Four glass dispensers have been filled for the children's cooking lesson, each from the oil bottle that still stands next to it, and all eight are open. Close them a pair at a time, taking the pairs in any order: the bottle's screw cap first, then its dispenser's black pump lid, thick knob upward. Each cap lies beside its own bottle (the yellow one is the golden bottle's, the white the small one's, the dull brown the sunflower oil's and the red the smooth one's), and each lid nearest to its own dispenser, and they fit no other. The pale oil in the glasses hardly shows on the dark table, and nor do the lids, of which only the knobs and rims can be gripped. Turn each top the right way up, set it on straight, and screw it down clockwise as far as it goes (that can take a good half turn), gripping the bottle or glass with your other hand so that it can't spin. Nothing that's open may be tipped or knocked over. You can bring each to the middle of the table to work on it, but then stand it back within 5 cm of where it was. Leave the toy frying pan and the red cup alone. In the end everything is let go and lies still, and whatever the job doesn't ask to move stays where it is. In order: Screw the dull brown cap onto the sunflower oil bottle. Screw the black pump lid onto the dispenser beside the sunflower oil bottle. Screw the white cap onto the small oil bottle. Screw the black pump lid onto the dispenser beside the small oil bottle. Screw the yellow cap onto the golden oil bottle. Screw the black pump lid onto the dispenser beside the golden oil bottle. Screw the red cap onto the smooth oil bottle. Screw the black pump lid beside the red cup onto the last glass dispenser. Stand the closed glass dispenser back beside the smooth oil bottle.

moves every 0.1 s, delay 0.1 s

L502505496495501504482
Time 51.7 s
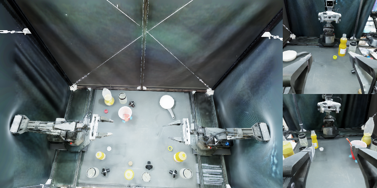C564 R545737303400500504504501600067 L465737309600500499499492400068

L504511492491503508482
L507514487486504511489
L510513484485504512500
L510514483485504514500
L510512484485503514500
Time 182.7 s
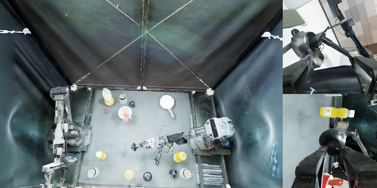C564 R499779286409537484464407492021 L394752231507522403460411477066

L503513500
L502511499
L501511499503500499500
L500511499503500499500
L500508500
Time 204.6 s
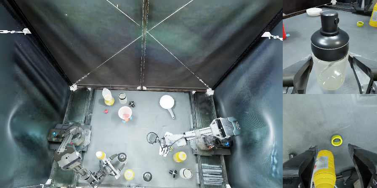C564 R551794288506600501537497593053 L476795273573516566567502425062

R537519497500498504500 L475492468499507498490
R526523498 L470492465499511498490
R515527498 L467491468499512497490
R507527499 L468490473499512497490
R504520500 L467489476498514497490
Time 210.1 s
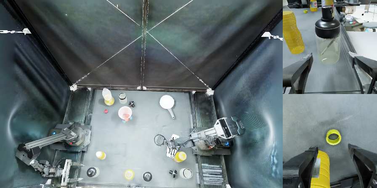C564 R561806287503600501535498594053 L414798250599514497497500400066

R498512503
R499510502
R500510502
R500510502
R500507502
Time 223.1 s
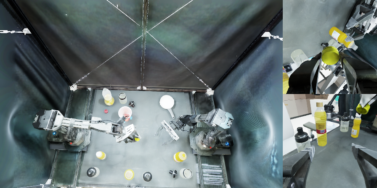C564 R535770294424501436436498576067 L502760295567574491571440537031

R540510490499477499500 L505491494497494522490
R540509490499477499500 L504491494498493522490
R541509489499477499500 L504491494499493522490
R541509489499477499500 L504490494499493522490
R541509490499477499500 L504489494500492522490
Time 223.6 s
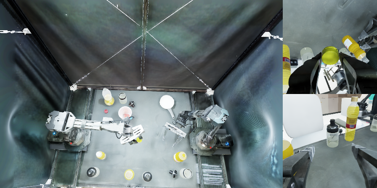C564 R552774289451502413413499549067 L504757292539592493583468545031

R540508491499478499500 L502489495501491521490
R528505493499485499500 L501491496501494514490
R524504494498487499500 L500491497501494511490
R522504494498488499500 L501490498501494510490
R522504494499489499500 L500490497501494510490
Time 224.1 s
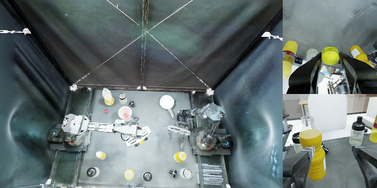C564 R565777287475502403403499525067 L507755290515599497584489552031

R519503494499490499500 L499491497501494509490
R513502495499494499500 L498492498501496505490
R509501493498495500500 L498492499501496504490
R508501491498496500500 L498491499501496503490
R509501489498495499500 L498492499501496503490
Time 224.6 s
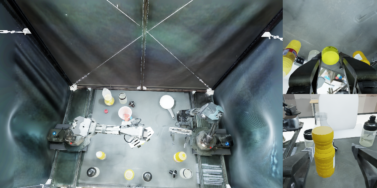C564 R570778286485502401401498515067 L507754289505600499582497556031

R509500489498496499500 L498492499501496503490
R509500488498496499500 L498492499501496503490
R509501488498496498500 L498491499501497503490
R508501490499497498500 L498492499501498502490
R507500493 L497492499
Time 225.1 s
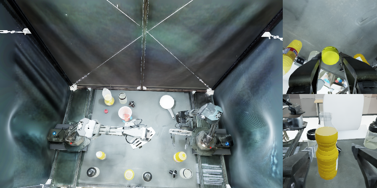C564 R572778283490502401401498510067 L508754289499600500581500559031

R506500494 L497493500
R506499494 L497493500
R506499495 L497493500
R506499495 L497493500
R504499496 L497495500
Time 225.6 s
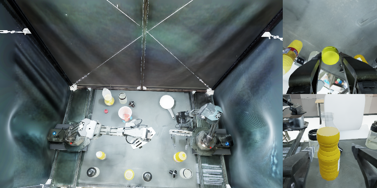C564 R573778283491502400400499509067 L508754289498600501580501559031

R502500497 L498494500
L499495500
L499496500
L499498500
hold
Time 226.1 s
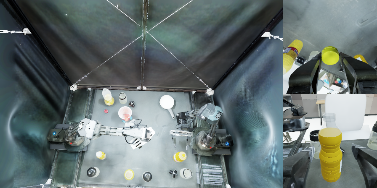C564 R573778282491501400400499509067 L507752288499600501580501560031

hold
hold
hold
R502500492
R504499483
R503499477
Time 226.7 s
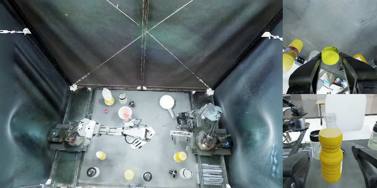C564 R574778280491501400400500509067 L507752288499600501580500560031

R500499475
R499500478
R498500480
R498500487
R498500491
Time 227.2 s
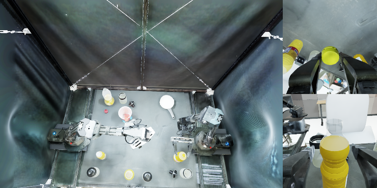C564 R574778270492501400400500508067 L507752288499600501580500560031

R498500497
hold
R499499500500501500472
R499499500500500500472
R499500500500500500483
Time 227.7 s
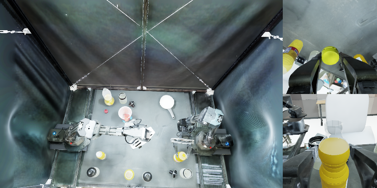C564 R574778269491501400400499509054 L507752288499600501580501560031

R500500500500500500487
R500500500500500500487
R500500500500500500487
R500491500
R500482500
R491478502499503500490
R481478505498507501490
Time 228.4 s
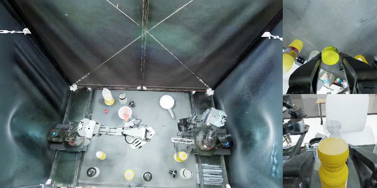C564 R574775269491503400400500509052 L507752288499600501580500560031

R468485508498512501490
R459491511499515501490
R460495511499515501490
R459497512499515501490
R456497513499516501490
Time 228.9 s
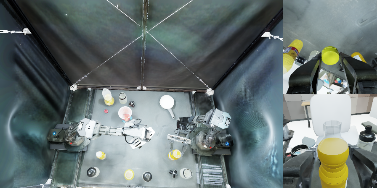C564 R560771272472502404404500528052 L507752288499600501580500560031

R458497512500515501490
R457497512500515501490
R456498512499516501490
R458497512499515501490
R457496512499516501490
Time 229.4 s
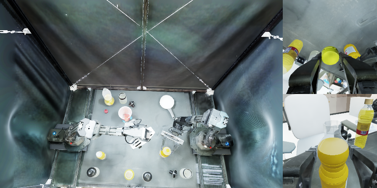C564 R543772276452502412412500548052 L507752288499600501580500560031

R455496513499516501490
R458495513499515501490
R457495514499516502490
R455494514499516502490
R457494513500515502490
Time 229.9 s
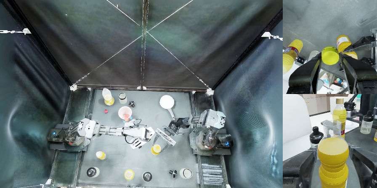C564 R527773281434503425425501567052 L507752288499600501580500560031

R457494513500515502490
R456494514500516503490
R465493512500513503490
R476498508499508503490 L505509499
R484502506500505503490 L508517498
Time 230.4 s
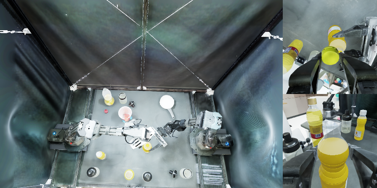C564 R514774284422504438438501578052 L507752288499600501580500560031

R488504505500503503490 L510522498
R490501504500502504490 L509522498
R491498504499501504490 L507521498
R493497503499501504490 L505519498
R494498503 L505518499
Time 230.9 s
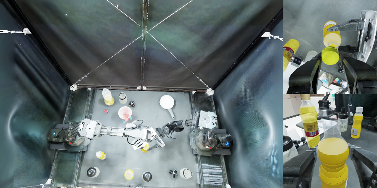C564 R511778285420503440440501580052 L510757288501600500580499560031

R495499502 L504517499
R495501501 L504517500
R495503501 L504517499
R496503502 L504515499
R496502502 L502512499
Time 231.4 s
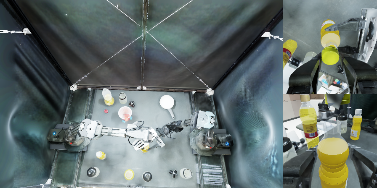C564 R511778285419501441441501581052 L512761288501600500580499560031

R496502502 L501510500
R496502502 L501508499
R497503502 L501507499
R497503502 L501508500
R497502502 L501507500
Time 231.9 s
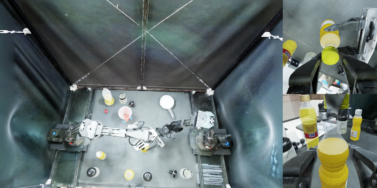C564 R511778285420500441441500580052 L512762288500600500580500560031

R497502502 L501505499
R497502502 L500504500
R498502502 L500502500
R498502502
R498502502
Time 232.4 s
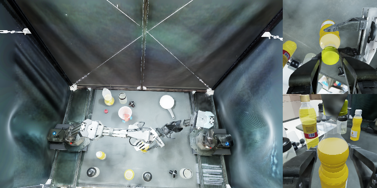C564 R510778285420500441441500580052 L512764288499600501580500560031

R498502502
R498502502
R498502502
R498502502
R498502502
R499503502
R499503502 L503504498
R498502502 L504508496
R498502502 L503511497
R499503502 L501511498
R498502502 L499512499
R498502502 L499509500
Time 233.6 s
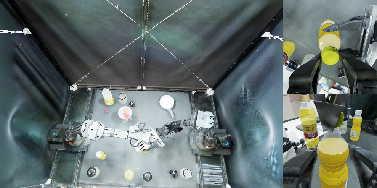C564 R510778285420500441441500580052 L513768287499600501580501560031

R498502502 L499506500
R498502502 L499509500
R498502502 L500509500
R499503502 L499509500
R498502502 L500509500
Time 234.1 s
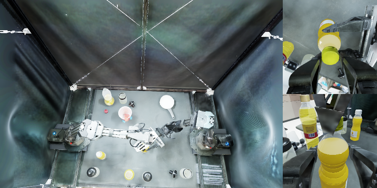C564 R510778285420500441441500580052 L513769287501600500580499560031

R498502502 L500508500
R498502502 L500508500
R499503502 L500508500500521501490
R499503502 L499509499500542501490
R498502502 L500509500500533502490
R498502502 L501507500500513501490
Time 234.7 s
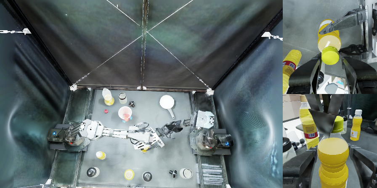C564 R510778285420500441441500580052 L513769287500600500594500534031

R498502502 L501506500
R498502502 L501505500
R499503502 L501506500
R498502502 L501506500
R498502502 L501505500
R498502502 L501505500
R499503502 L501505500
R499503502 L501505500
R498502502 L501505500
R498502502 L501505500
R499502502 L501505500
R499502502 L500505500500508501505
R498502502 L500505500500515501500
R498502502 L500505500500532501500
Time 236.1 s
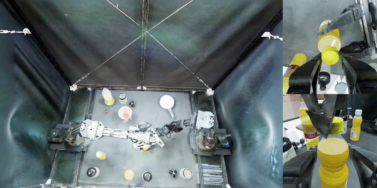C564 R510778285420500441441500580052 L512770287500600500597500523031

R499503502 L500504500500547501500
R499503502 L500503500500555500500
R499503502 L500503500500557500500
R498502502 L501503500500557500500
R499503502 L502503500500557500500
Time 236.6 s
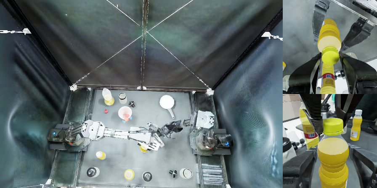C564 R510778285420500440440500580052 L512770288499600499585501448031

R499503502 L502503500500557499500
R498502502 L502503500500557499500
R499503502 L503503499500558499500
R498502502 L503503499500558499500
R498502502 L502501498500558499490
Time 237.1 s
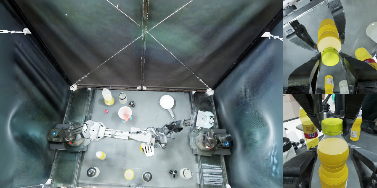C564 R510778285420500441441500580052 L512770289498600499511499401032

R499502502 L501501497501559500504
R499502502 L500501497500538500500
R499502501 L500501497500517500490
R499502502 L499501497500505500504
R499502502 L499501497
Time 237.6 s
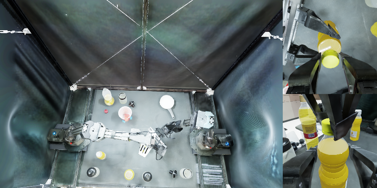C564 R510778285419500441441500581052 L514771289498600500455499411032

R499502502 L499500497
R499502502 L499500497
R499502502 L499500497
R499502502 L499500497
R499502502 L499500497
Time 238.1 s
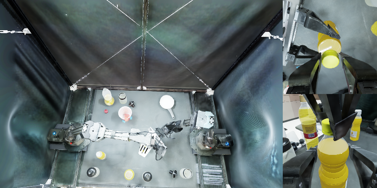C564 R510778285419500441441500581052 L514771289498600500453499412032

R499502502 L499501498
R499502502 L500500498
R499502502 L499500498
R499502502 L499501498
R499502502
R499502502 L499500498
R499502502
R499502502 L499500498
R499502502
R499502502
R499502502 L499500498500500500518
R499502502 L499500498500500500518
R499502502 L500499499500499500512
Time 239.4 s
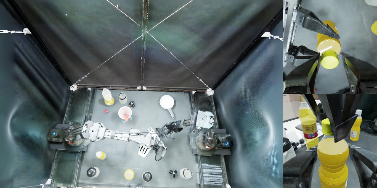C564 R510778285419500441441500581052 L513771288498600501452499412042

R499502502 L502498503
R499502502 L502498504
R499502502 L502498504
R499502502 L502498504
R499502502 L501493502499499499513
R499502502 L502489502499499499513
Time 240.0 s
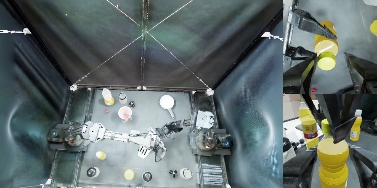C564 R510778285419500441441500581052 L513771287497600500452499413051

R499502502 L501483504500499500507
R499502502 L501479504
R499502502 L501475504
R499502502 L501472504
R499502502 L494476504497494498479
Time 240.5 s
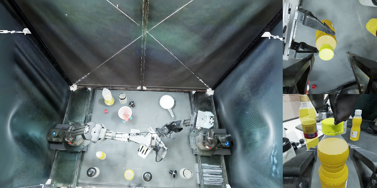C564 R510778285419500441441500581052 L513762287497600500452499412061

R499502502 L487481505493489496479
R499502502 L482482507489485494488
R499502502 L479478508488483492500
R499493502 L477481507487482493500
R499484502 L476483506487482493500
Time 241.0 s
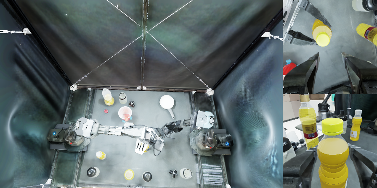C564 R510778285419500441441500581052 L507756289504599488468489406041

R509479500501497500490 L476485505487482493500
R518474497500493501490 L476488505487481494500
R530476495499489503490 L478491505488483494500
R537481495499487503490 L480493505489485495500
R535485494498488503490 L484495504491488496500
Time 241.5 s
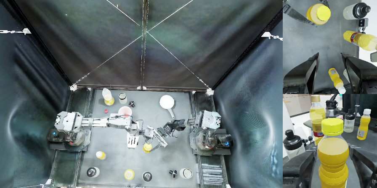C564 R517775283426505433433500574052 L497751290518594472493473404041

R537486492498487503490 L485497504491488496500
R540487491498485503490 L484498504491487496500
R538488492497486502490 L485499505491488496500
R538489493497486502490 L485500505491487496500
R540490492498486502490 L484501504491487496500
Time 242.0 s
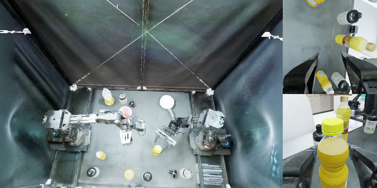C564 R533774279442504418418500558052 L491748291530588464508460409041

R537490492498487502490 L485501504492488497500
R538490492498486502490 L485503504491488497500
R541491492498485502490 L485505505491487497500
R538492492498487502490 L486505505492487497500
R539492492498487501490 L486506505491487497500
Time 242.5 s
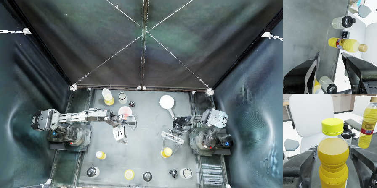C564 R550773274462503408408500538052 L484748292543581460521448418041

R541492491498486501490 L485507504491487497500
R538492492498486501490 L486507504491488497500
R539493492497486501490 L485508505490487497500
R541494491497485500490 L483510505489485497500
R531494494497490500490 L488510505492488498500
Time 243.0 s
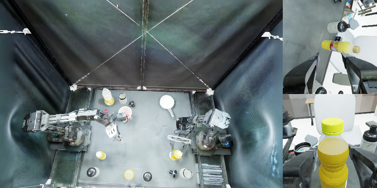C564 R566772270483503402401499517052 L477748293556572458532435431041

R520503496498494500490 L487512505491487497500
R513512498498496500490 L483515505489485497500
R508516499498498499490 L480516507487482496500
R504514499497500498490 L479518507487481497500
R502507499497501498490 L479520507487481497500
